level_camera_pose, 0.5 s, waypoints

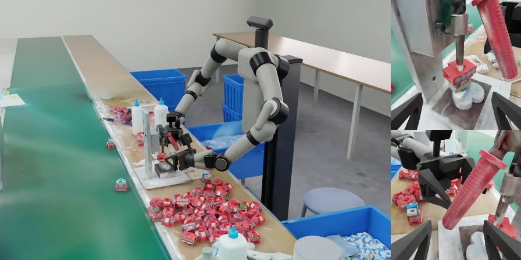R -95 715 1771, 19 17 -97, -98 1 -19, 55. L -94 738 1678, -74 17 65, 66 1 75, 74. Camera 853, 0 34 94, 100 0 0
R476679693519517403402501481055 L477684669426517565566501575074

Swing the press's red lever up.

R482677685519518403402501481055 L477684669426518565566501575075
